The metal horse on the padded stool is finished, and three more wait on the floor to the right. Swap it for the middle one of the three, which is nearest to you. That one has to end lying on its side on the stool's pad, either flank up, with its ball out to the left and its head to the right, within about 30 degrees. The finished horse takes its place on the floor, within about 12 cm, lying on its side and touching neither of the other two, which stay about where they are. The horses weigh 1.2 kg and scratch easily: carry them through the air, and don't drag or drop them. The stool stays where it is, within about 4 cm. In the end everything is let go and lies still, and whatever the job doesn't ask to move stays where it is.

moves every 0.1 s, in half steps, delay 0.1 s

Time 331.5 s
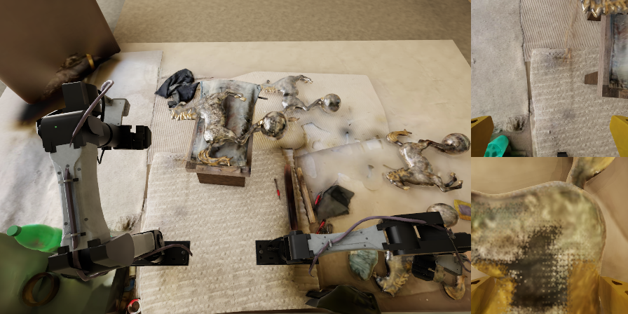C562 R677746269534590473452492413083 L423644344500588548600500500094

hold
R481526501500500507490
R466548499500500514490
R453564498499500520490
R453566498499500520490
R454564500499500520490
R454564500499500520490
R453564498501500519490
R453564498501500519490
R454564500499500520490
R453564498499500520490
R453564498501500519490
R453564498501500519490
R477532501501500509490
R501498502502500499490
R501500502502500499514
R499502503503500501512
R498502501501500502510
R484516499498500508500
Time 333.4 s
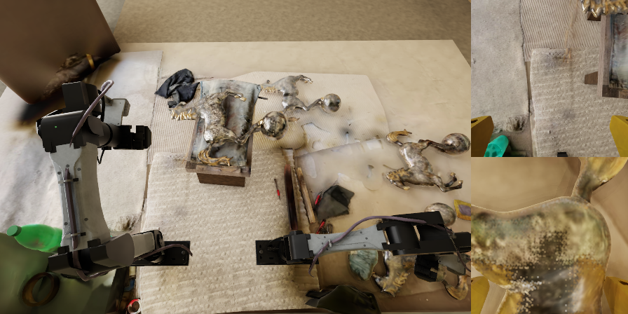C562 R680744270538589474452495413093 L423644344500588548600500500094

R480526499500500510500
R477528499498500511500
R477528499498500511500
R477528499498500511500
R477528499498500511500
R477528499498500511500
R479528497498500511500
R481526496500500510500
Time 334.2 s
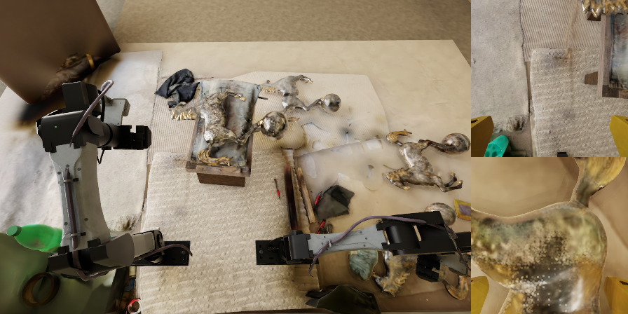C562 R680743270538589474452495413093 L423644344500588548600500500094

R483524497498500508500
R484524499500500507500
R484524499500500507500
R484524499500500507500
R484524499498500508500
R484524499498500508500
R487524499499500506500
